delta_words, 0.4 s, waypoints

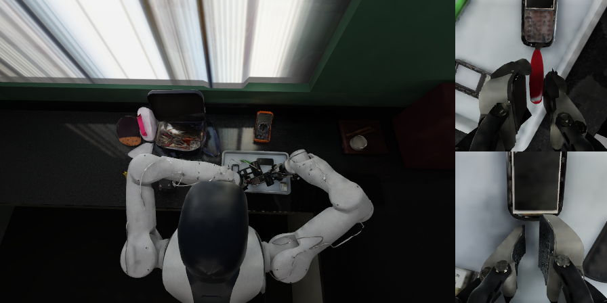R 223 1165 307, -45 89 -5, -38 -14 91, 11. L 88 1086 258, 46 87 18, 38 0 -93, 11. Camera 1182, -1 93 36, 100 1 0

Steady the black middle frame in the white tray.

R right 0 tipaway 0 close 1 L left 10 down 5 near 1 tipaway 2 cw 2 tipright 6 close 11
